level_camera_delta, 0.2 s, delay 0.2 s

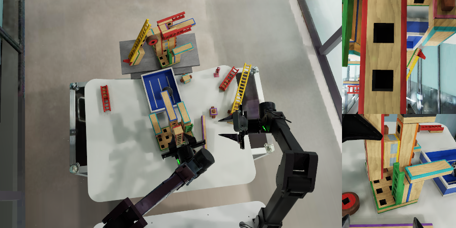R 199 1044 257, -94 33 4, 4 0 100, 53. L 28 1048 231, -26 52 81, -95 1 -31, 31. Camera 1200, 0 96 29, 100 0 0

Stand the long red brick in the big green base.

R500500500500500500501 L496504499503498502484
